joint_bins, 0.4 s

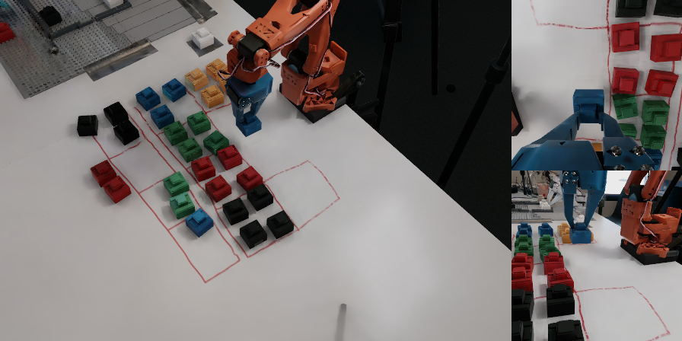R joints -9 -22 30 85 -11, 153 16 82, -1 -3 -100, 100 -8 -1, 15. Camera 533 525 838, -36 -45 -82, -79 61 1

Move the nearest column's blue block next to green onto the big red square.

50 132 148 103 51 0
